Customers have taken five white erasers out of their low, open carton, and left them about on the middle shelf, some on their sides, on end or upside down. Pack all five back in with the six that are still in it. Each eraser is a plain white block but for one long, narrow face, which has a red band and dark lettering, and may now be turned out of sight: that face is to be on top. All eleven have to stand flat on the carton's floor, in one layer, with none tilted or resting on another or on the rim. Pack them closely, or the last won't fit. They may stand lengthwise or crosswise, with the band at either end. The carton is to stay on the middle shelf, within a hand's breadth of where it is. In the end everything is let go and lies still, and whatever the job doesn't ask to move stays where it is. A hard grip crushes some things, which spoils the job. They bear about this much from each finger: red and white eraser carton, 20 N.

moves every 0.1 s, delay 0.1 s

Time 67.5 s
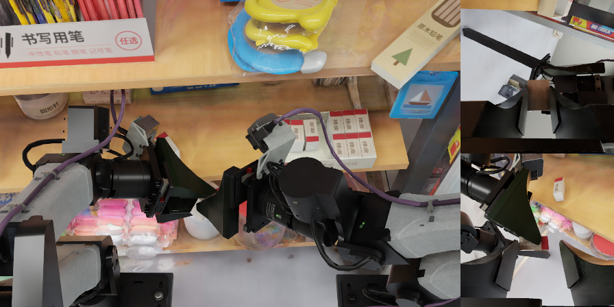C560 R486690347423532556564543563066 L485694346588543520539411524031

R494497496
R494497496
R494497496
R494497496
R495497497
R495497497
R495496498
R495496498
R496496498
R496495498
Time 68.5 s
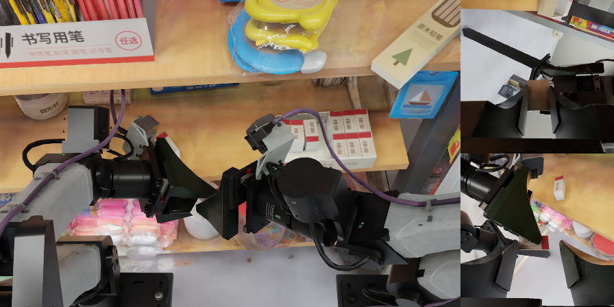C560 R485691347423532555564543564066 L485694346588543520539411524031

R496495499
R495496497499501500500
R493496496499502499500
R494496496500501499468
R498496500500501500468
R501498503500502500480
R499497500500500501491
R498497499500500500491 L499500500500500500523
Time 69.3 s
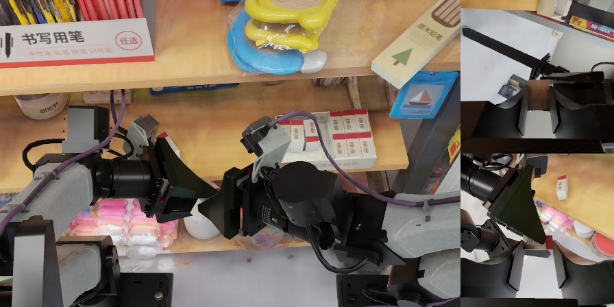C560 R484691345423532555564543564044 L485694346588543520539411523031

R499497499500500500492 L500500500500500500523
R499497500 L500500500500500500517
R499497500
R499497500
R499497500
R498497500
R499497500 L496496496499501499500
R499497500 L492491492499502498500
